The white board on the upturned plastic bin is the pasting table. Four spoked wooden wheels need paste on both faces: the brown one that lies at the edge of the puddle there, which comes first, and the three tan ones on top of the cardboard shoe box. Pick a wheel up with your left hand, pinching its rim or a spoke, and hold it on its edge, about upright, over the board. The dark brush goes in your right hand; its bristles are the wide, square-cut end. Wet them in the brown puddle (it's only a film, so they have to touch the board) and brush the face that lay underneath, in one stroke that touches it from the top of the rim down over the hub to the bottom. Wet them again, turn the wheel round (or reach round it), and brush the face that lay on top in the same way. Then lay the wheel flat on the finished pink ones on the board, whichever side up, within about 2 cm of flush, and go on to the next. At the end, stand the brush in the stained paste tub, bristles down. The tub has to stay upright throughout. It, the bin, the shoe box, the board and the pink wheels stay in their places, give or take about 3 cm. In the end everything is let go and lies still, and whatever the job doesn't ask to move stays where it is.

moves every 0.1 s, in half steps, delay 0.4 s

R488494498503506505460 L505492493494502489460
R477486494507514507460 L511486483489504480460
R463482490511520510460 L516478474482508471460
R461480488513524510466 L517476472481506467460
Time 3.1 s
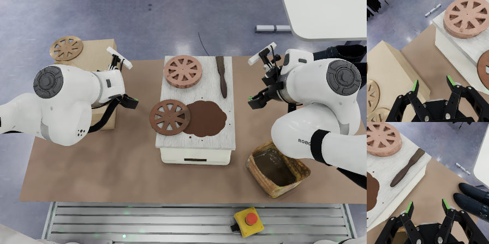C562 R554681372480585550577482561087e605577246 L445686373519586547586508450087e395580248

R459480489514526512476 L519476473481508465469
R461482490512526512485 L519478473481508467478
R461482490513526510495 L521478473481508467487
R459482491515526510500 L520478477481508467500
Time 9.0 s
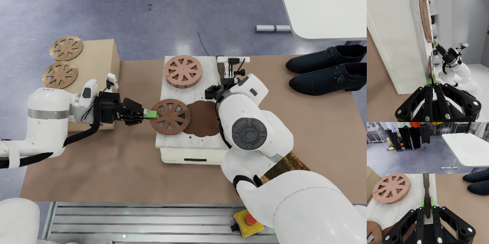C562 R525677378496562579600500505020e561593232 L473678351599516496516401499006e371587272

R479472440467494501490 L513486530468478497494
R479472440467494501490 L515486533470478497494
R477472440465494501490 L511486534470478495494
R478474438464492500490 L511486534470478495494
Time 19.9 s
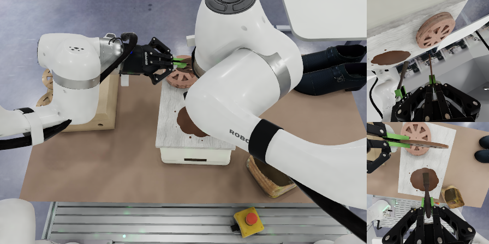C562 R512651338498600506598501521020e591579242 L495648374591538519498461592006e383583268

R506494485468500495490 L498500500593538517494
R501510494481500495490 L498500500592538519494
R497524504490500498490 L498500500592538519494
R497530508 L500500500593538517494
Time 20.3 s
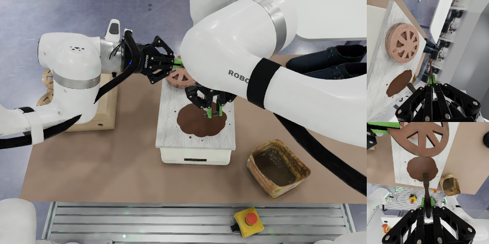C562 R514648334503598480598501521020e590578257 L496648375591538518528413541006e383583268

R496528510 L500500500593538517494
R497516506 L500500500594538519494
R497512506 L498500500592538519494
R497512506 L498502500591538516494
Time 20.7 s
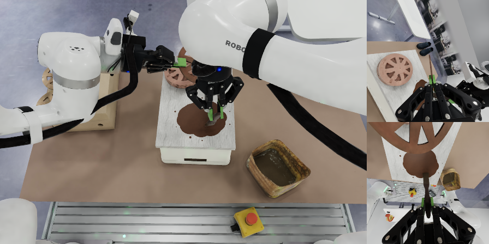C562 R515651333506594467598501521020e590579267 L495648375591538518542416465006e382583269

R497512506 L498502500593538517494
R500490500 L500500500553520510494
R501468494504500501490 L500500500512504502494
R498446500518500503490
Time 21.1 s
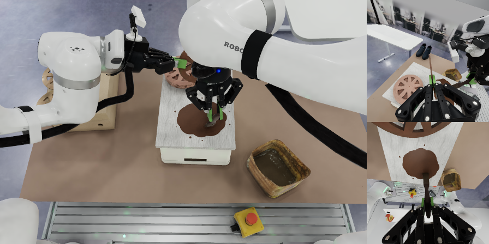C562 R514652333506594467598501521020e590579268 L495648375591538518531469410006e380584270

R495436505529500507490
R492450515535500508490
R493466521535500508490
R492472527535498508490
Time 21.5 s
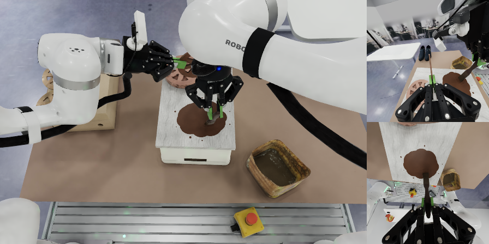C562 R514648334505595470598501521020e590579266 L495648375591538519520500402006e379584271

R492466523535498508490
R493464521535500508490
R495466521533500507490
R498482514519500505490
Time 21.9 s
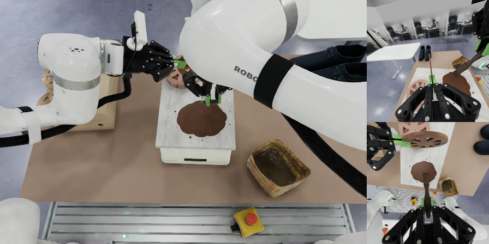C562 R512637337501600495598501521020e591578252 L495648375591538519520500402006e379584271

R498486510515498504490
R496484515517498505490
R498480514519500505490
R499486506516500503490
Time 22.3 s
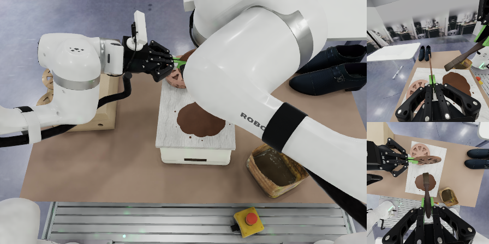C562 R510629342496598519598500521020e591579239 L495648375591538519520500402006e379584271

R498488510512500502490
R499490508512500502490
R497490506512500504490
R499490506512500504490
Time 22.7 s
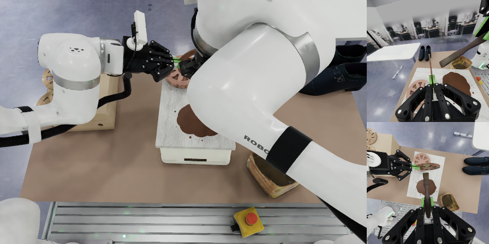C562 R509625344493595530598500522020e592580234 L495648375591538519520500402006e379584271

R499492506510500502490
R501496504
hold
hold
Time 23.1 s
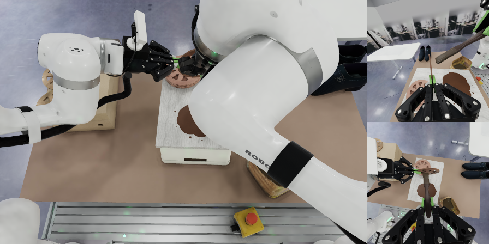C562 R509623346491592538598500522020e592581231 L495648375591537519520500402006e379584271

hold
hold
hold
hold
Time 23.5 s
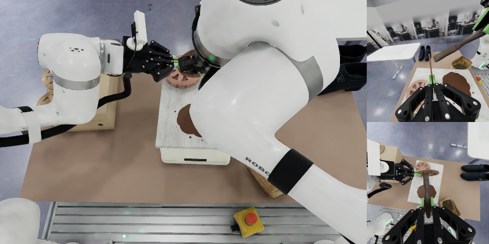C562 R509622347491591541598500522020e592581229 L495648375591537519520500402006e379584271

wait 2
R500508514
R502516527498500500490
R500520526
R499516516
R499518506
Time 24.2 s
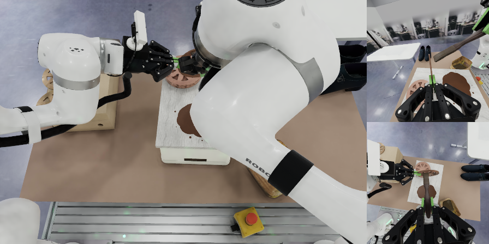C562 R509622347491591541598500522020e592581229 L495648375591538519520500402006e379584271

R501528506 L503498496
R503540507
R505544505
R505548505 L503498496
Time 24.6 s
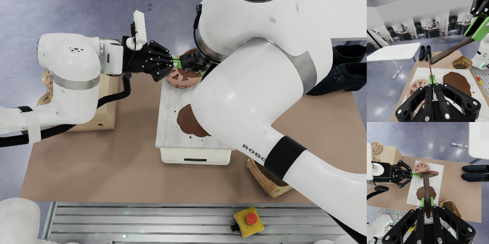C562 R509626350491591540598500522020e592581232 L495649375591538519520500402006e379584271

R505548505
R503548507
R503548507
R501550506
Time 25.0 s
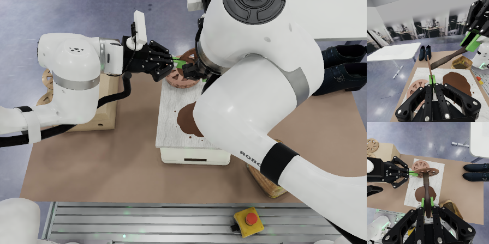C562 R510634351491591540598500522020e592581231 L495648375591538519520500402006e379584271

R501552506
R499550504
R499546506
R499538504
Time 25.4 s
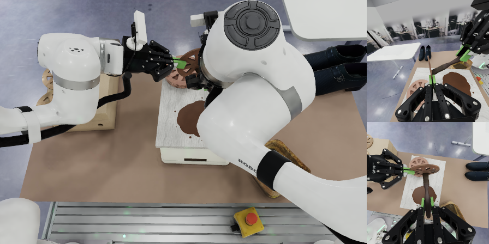C562 R512644351491591540598500522020e592581231 L495649375591538519520500402006e379584271

R502534502
R507504479490500498490
R512478453478500497490 L495504505
R521458443472500496490 L495502505
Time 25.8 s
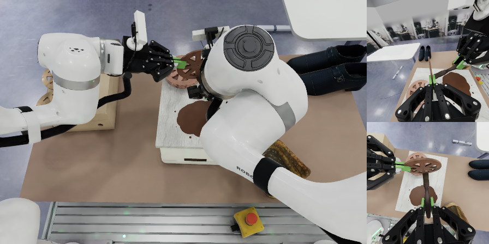C562 R512654351491591540598500522020e592581231 L495648375591537519520500402006e379584271

R536462451475500494490
R548476465479500495490 L500500502459482491494
R553474470480498497490 L500500502418466483494
R556472468482498497490 L502502500407462483494
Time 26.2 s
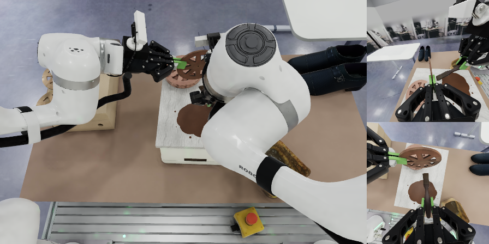C562 R515653346492595531598501521020e593581231 L495648374591537518520500402006e379584270

R556474468482500497490 L502500502407462483494
R554476468483500495490 L502500500408462481494
R555476470483498495490 L500500500406462481494
R549476473484498497490 L486514514440484484494
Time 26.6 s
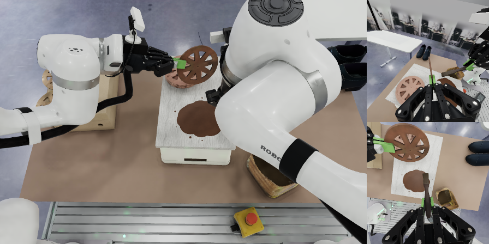C562 R525648338496599516598501521020e596581228 L495648375591537519534460415006e379584270

R542478478486500498490 L471528528472504483494
R531484481488500498490 L459536540483510481494
R525488486490500496490 L463534539483508481494
R520490489494500497490 L470534538483508481494
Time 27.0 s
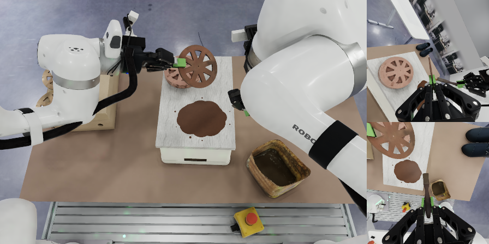C562 R537643332498600504598501521020e599582226 L495649375591537518541414469006e383583269

R518492491494498497490 L465536539483510481494
R515492492 L468534537483510481494
R515492494496500499490 L468534535482508483494
R509494497 L478516523490504488494
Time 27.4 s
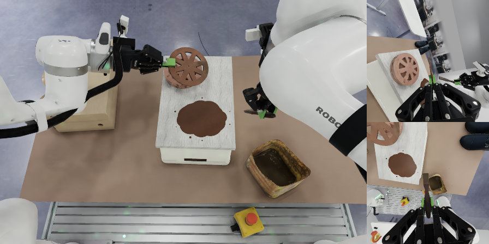C562 R543640329499600496598501521020e600582226 L487656381596526508527405482006e396584275

R509496495496500497490 L483506516491504491494
R509496493 L490512515489504492494
R509494495 L485520516493504493494
R504496501 L492516513497504495494
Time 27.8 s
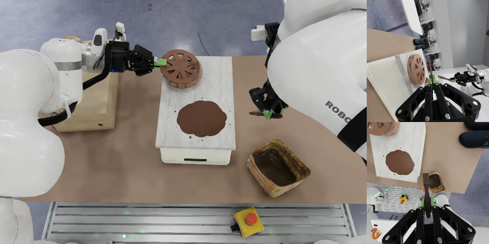C562 R546639327500600494598501521020e601582226 L480664388599515500515401493006e424592286

L497512508497502495494
L495512505
L495512503
L500510502498502500494
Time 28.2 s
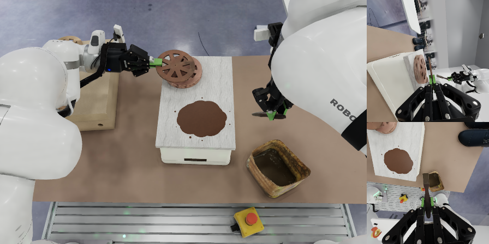C562 R547638327500600493598501521020e601582225 L477666391600509497509400498006e427597293

L497510504
L497510504
L500510502
L502514500
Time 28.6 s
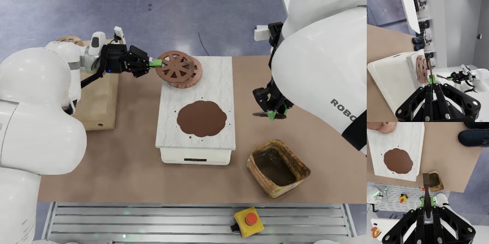C562 R548638327501600493598501521020e601582225 L476669392600507496507400499006e428599296

L500516502
L500508500
hold
hold
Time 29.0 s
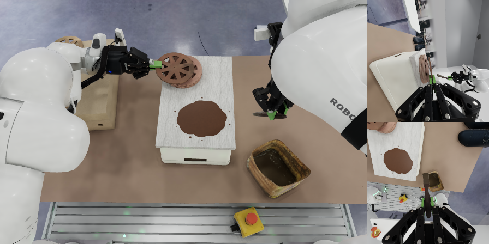C562 R548638327501600493598501521020e601582226 L476671392600508496508400500006e429600298

hold
L500502500500500500522
L500506500500500500522
L500510500500500500522
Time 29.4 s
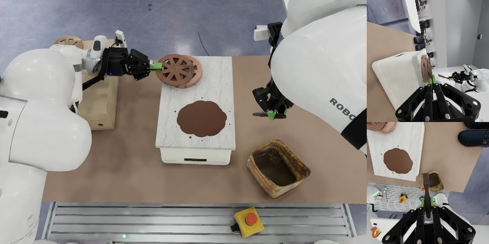C562 R548638327501600493598501521020e601582226 L476673392600507496507400500006e429601298

L500512502500500500513
L481506503511502498505
L463502502523502498500
L454500499529502498500
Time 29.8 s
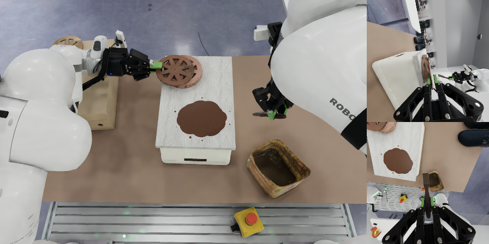C562 R548638327501600493598501521020e601582226 L476673392600507496507400500019e429602299

L460498496532504501500
L481494493535504499500
L493492491535502499500
L502494488535502499500
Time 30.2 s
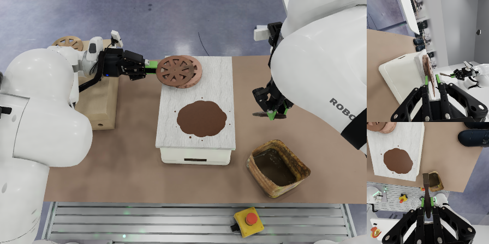C562 R548638327501600493598501521020e601582226 L471674393600506496506401488028e428603301

L502494488535502499500
L502496490531502499500
L504496490528502500500
L515498492516502501500
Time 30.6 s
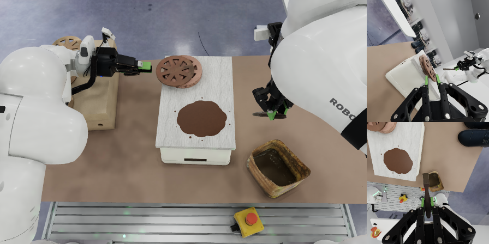C562 R548638327501600493598501521020e601582226 L467673392600507496504407463028e426602301

L527500496
L533504499
L532502501
L529498498
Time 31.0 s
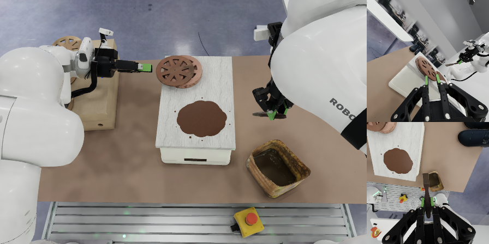C562 R548638327501600493598501521020e601582226 L468671390600506496503418443028e426600299

L529498498
L516500501
L506500501
L477496502
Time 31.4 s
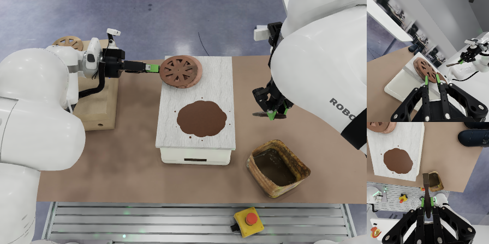C562 R548638327501600493598501521020e601582226 L474672390600507495502418442028e427600298

L459490502
L440486496498500502500
L434484494497500504500
L435486488495498505500
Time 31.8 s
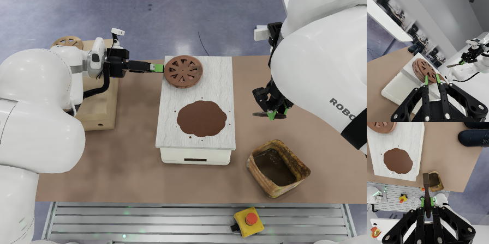C562 R548638327501600493598501521020e601582226 L477672390600507495503418442028e427599297

L435488486495498505500
L438488480493496505500
L438490480491496507500
L437490478492496509500
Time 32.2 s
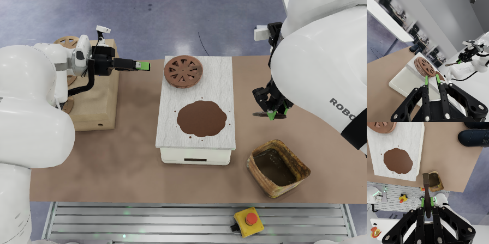C562 R548638327501600493598501521020e601582226 L464669390600508496505418444028e422597297

L436490480492496509500
L438490480491496509500
L439492478491496509500
L438494480493496507500
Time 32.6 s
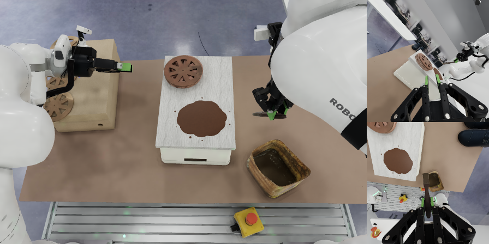C562 R548638327501600493598501521020e601582226 L451666387599512499510415448028e415593294

L436494480493496507500
L436500480493498507500
L436498480493498507500
L436502482493498505500
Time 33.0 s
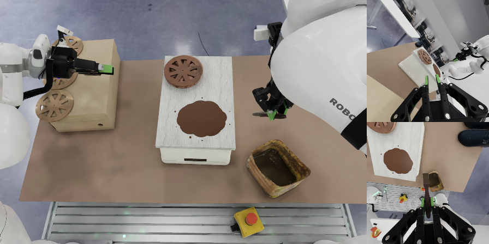C562 R548638327501600493598501521020e601582226 L437664383598518501516413453028e408589289

L436502482495498505500
L436508482495498505500
L436510482495498505500
L436512482
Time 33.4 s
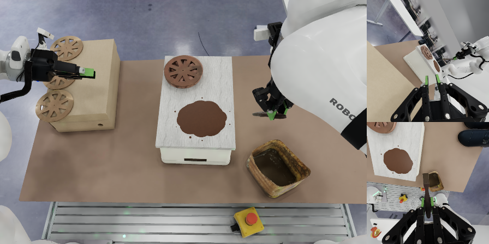C562 R548638327501600493598501521020e601582226 L424664379597522503521412458028e403588287

L438514484495500503500
L437518486
L437520486497500504500
L438520484
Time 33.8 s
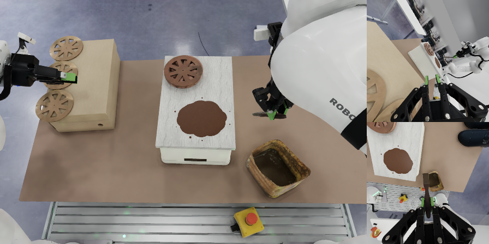C562 R548638327501600493598501521020e601582226 L410665376597525504525411461028e400588288

L438520484498500502500
L437520486
L437520486497500504500
L439520486
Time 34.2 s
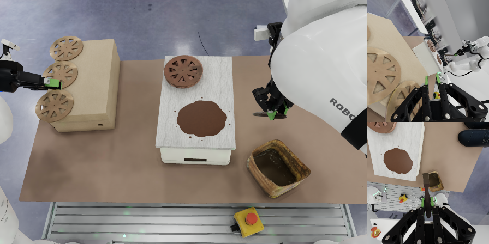C562 R548638327501600493598501521020e601582226 L396669373596527505527411464028e399592295

L441518487498500502500
L463512490
L471510491
L471510493497502504500
